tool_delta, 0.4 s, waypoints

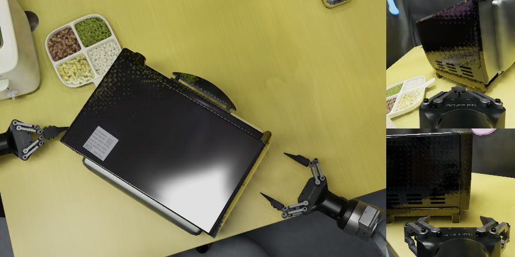R 176 1102 141, -82 26 51, 53 0 85, 102. L -287 1095 241, 89 30 33, 26 26 -93, 0. Camera 1146, 0 98 21, 100 0 0

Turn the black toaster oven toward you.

R492523492504498497478 L506510487506499494500
